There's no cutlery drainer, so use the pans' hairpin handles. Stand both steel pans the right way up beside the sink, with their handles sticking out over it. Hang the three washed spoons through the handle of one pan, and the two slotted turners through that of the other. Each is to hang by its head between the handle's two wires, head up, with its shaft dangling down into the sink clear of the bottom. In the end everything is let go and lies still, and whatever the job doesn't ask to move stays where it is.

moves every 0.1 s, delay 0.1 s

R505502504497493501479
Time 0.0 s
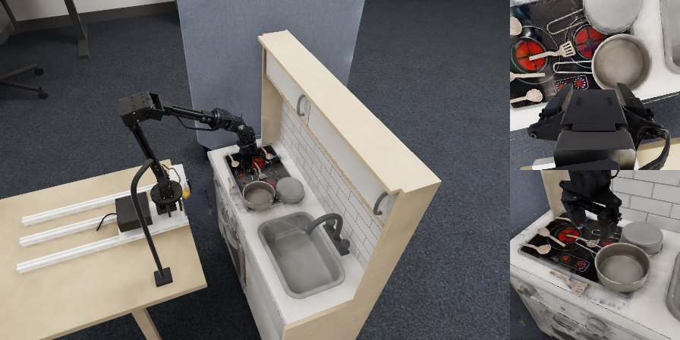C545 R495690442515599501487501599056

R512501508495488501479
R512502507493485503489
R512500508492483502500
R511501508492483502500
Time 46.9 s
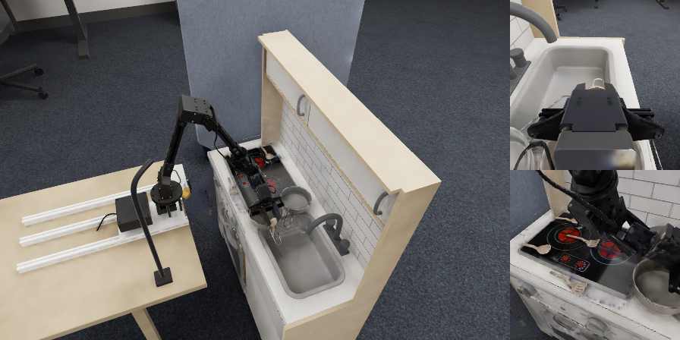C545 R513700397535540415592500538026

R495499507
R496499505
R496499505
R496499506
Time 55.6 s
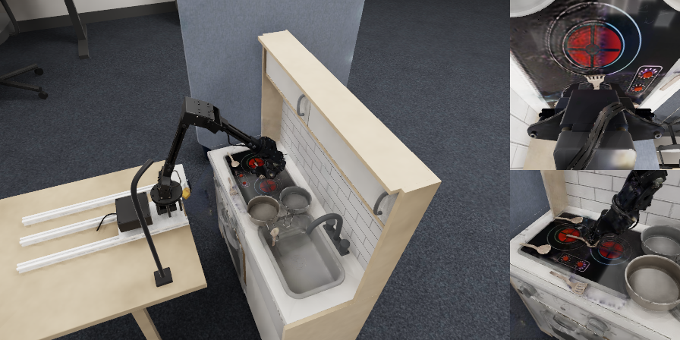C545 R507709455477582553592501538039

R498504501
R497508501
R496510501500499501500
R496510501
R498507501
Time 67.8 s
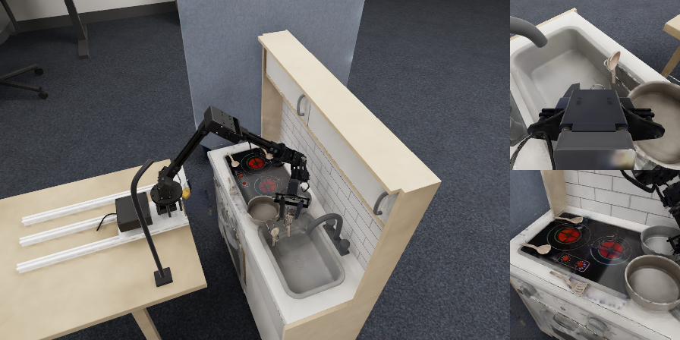C545 R524702401480559422595494470039

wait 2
R497494505503499500500
R494488511506497500500
R491489514512495501500
R488493514517493502500
R486497513518493502500
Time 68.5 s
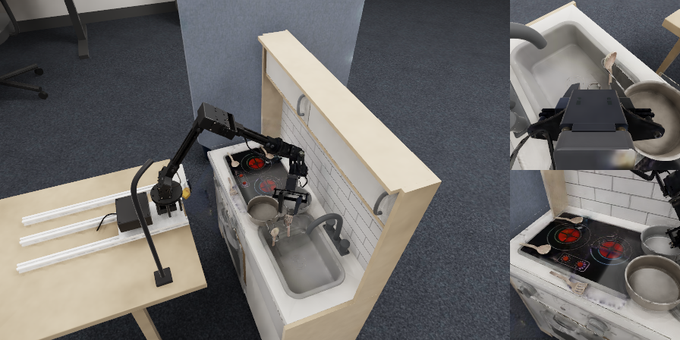C545 R522699404484570430596497474039

R484498514518494502500
R483498514517494502500
R482499513517494502500
R481500513518494502500
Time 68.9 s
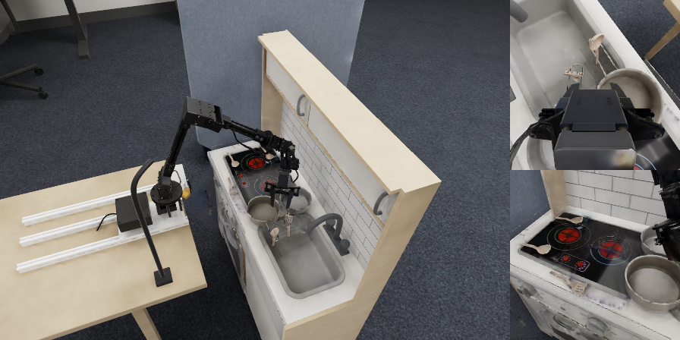C545 R516699410487585449598505483039

R479500513518494501500
R479500513518494501500
R479501514518494502500
R479501514517494501500
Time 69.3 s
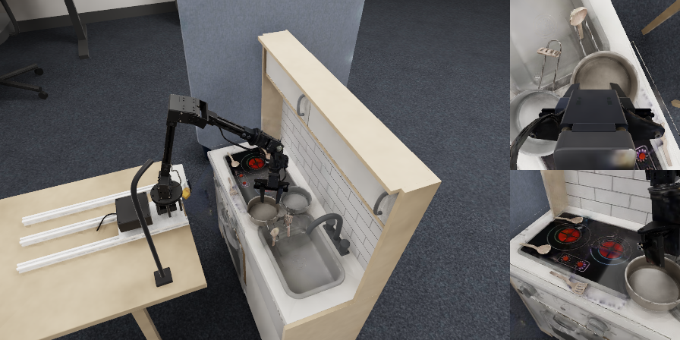C545 R509700416489595472599510494039

R479502514517494501500
R479502514518494501500
R479502513518494501500
R479502513517494501500
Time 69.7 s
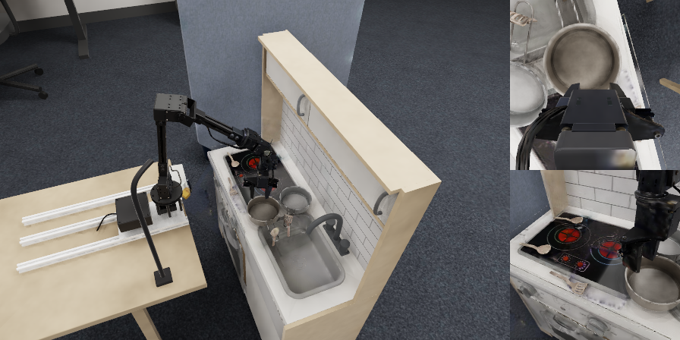C545 R501701422489599497599511506039

R479503514517495501500
R479504513517495501500
R480504513517494500500
R480504513518495501500
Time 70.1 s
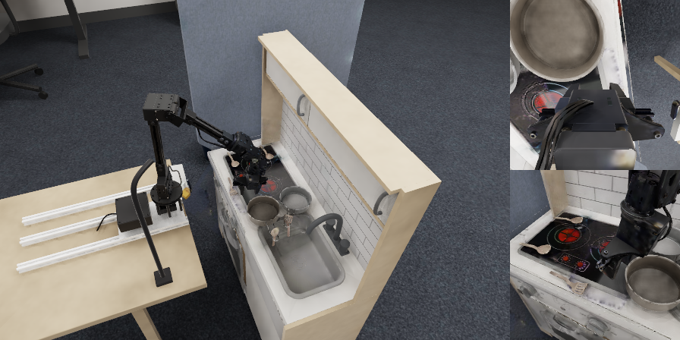C545 R493703429487597521598510517039

R481504513518495501500
R482506511517495501500
R484506510515495501500
R489504507510497501500
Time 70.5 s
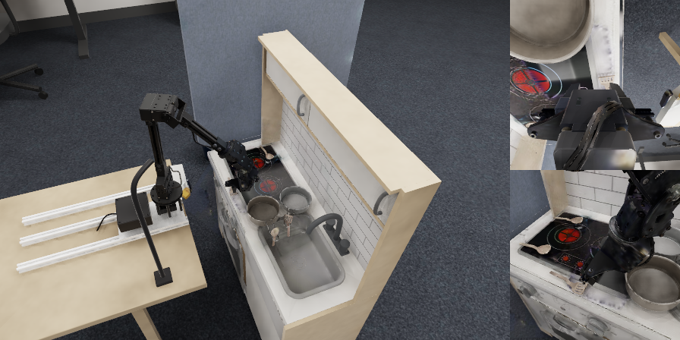C545 R488705433486590540597504525039

R491505506507498501500
R491507506506498501500
R492507505506499502500
R493506505505499502500
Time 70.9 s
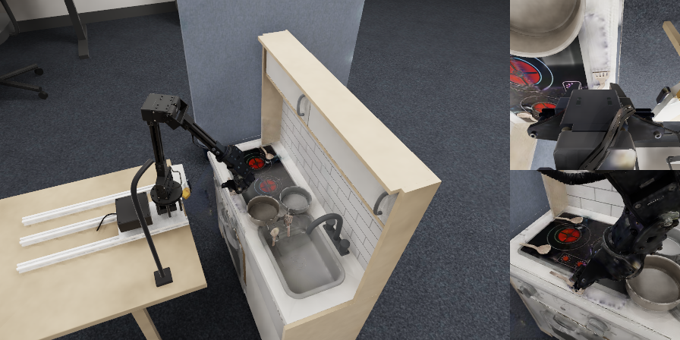C545 R485706435484586549596501529039

R494506504505498501500
R493506505505498501500
R493506504504499501500
R495504503
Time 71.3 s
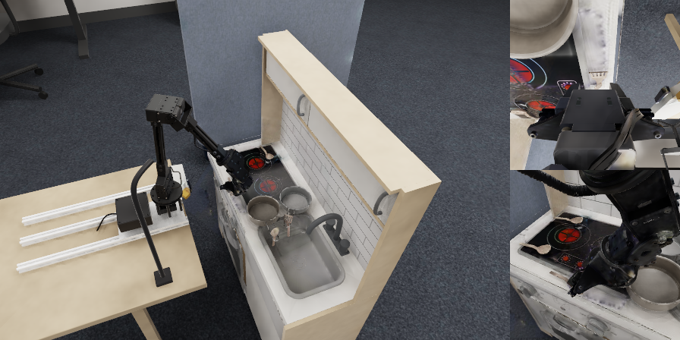C545 R483708437482583553595500531039

R498502502
R498501501
R498501501
R498501502
R498501502
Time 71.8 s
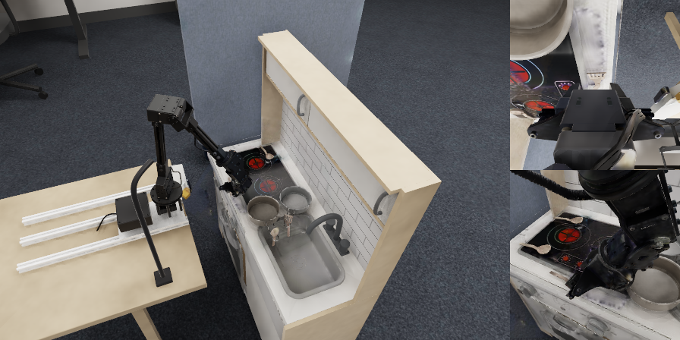C545 R483709437482582554595500531039

hold
hold
hold
hold
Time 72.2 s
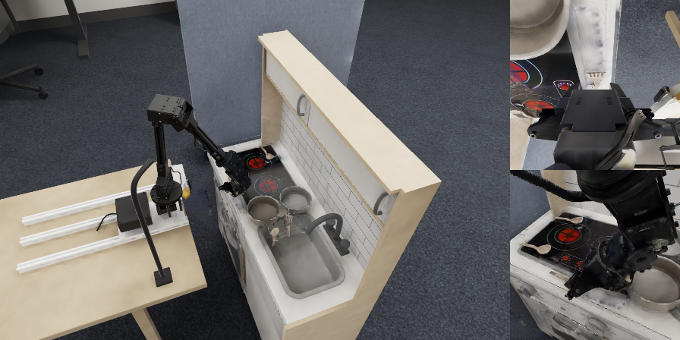C545 R483709437482582554595500531039

R500504500
R500508500
R498508500
R498506500
R499506500
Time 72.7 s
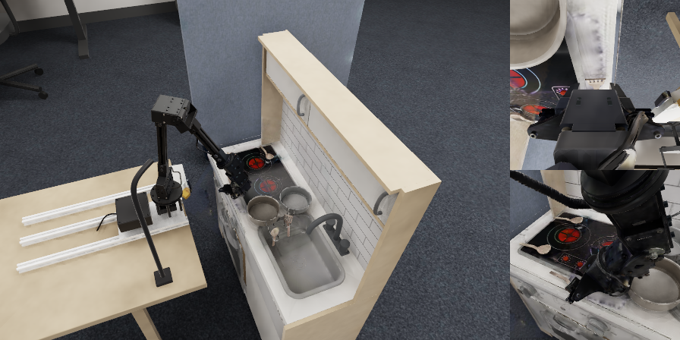C545 R483712437482582554595500531039

R499507500
R499507500
R498506499
R497504499
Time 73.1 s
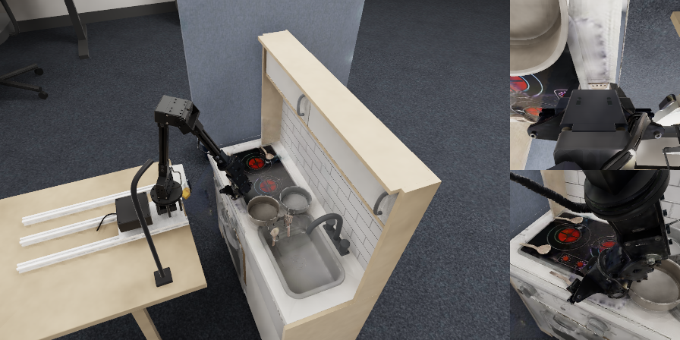C545 R484713438484582556595498530039

R497503499
R496504499
R496504499
R497503499
R497503499
R497503499
R497503499
R497503499500499502460
R497503499500499502460
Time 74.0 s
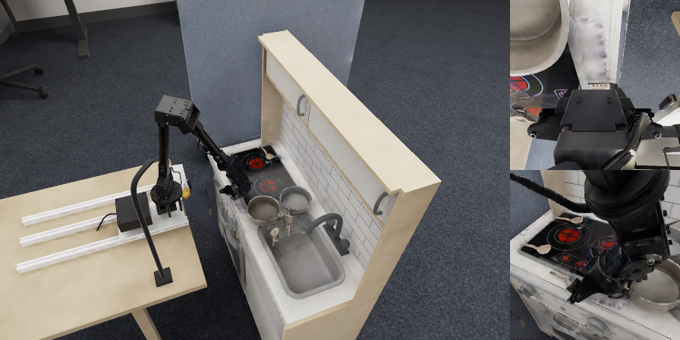C545 R483714438483581556595500530024

R498501499500500501476
R499501499500499500477
R499501499500499500477
R500500499500500500477
R500500499
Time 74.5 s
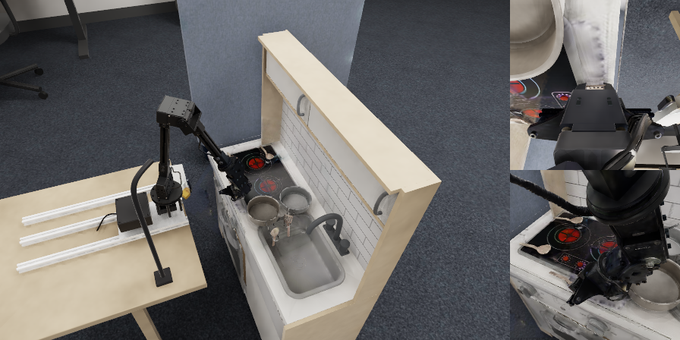C545 R483714438483581556595499530024

R499500500
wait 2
R507487496499500501490
R513474493
R524467490497499497490
R534466488495497492490
R530473490491495489490
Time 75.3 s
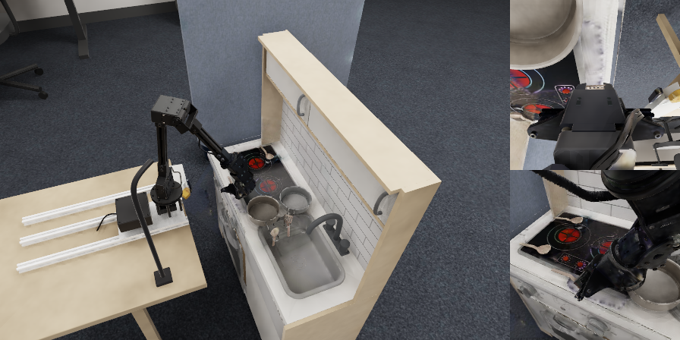C545 R487706433477583550593503536024

R522480492488494488490
R518482495487494487490
R519481496486495486490
R519480497486497485490
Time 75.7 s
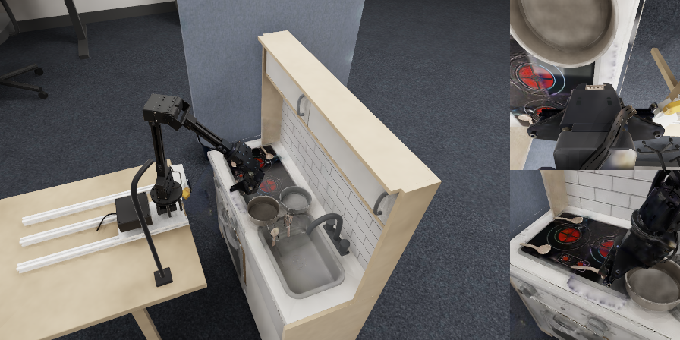C545 R493701427485594531590500544024

R519481497487499485490
R519481497487501486490
R519480496486502486490
R518480497486504486490
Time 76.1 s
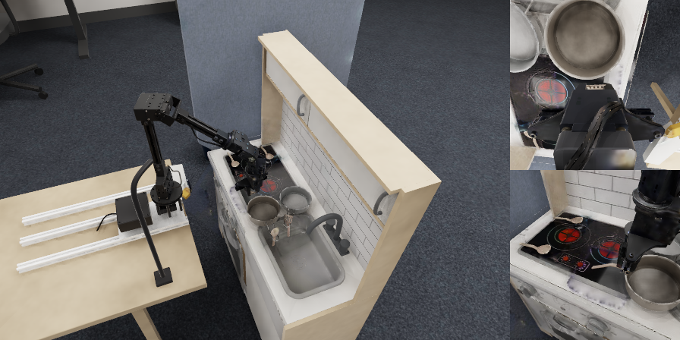C545 R499697422501600508589496545024

R518480498487506487490
R517481499488508488490
R517482499488509489490
R516483499488509490490
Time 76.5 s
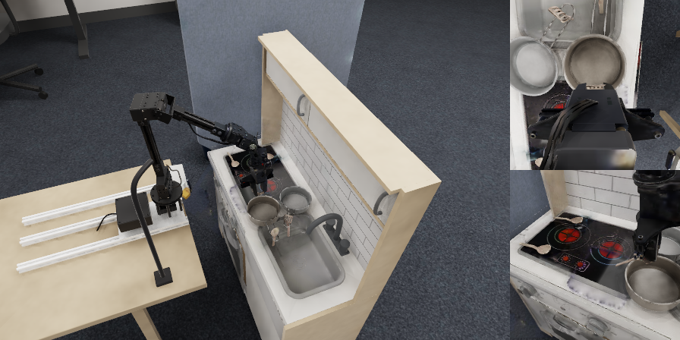C545 R505692418513598484593494536024

R516484500489510491490
R515485500489512493490
R514487500489512495490
R514489501490512496490
